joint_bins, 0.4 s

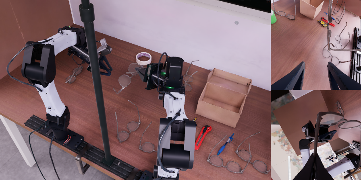R joints 24 71 48 8 -51 102, 270 18 313, 23 96 -15, -43 -4 -90, 3. L joints 12 85 68 -69 55 66, 283 173 223, 22 -79 -57, -86 -43 28, 40. Camera -430 -374 1021, 60 35 -72, 50 -87 0

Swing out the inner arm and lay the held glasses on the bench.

137 157 164 90 128 133 0 154 120 105 145 115 117 108
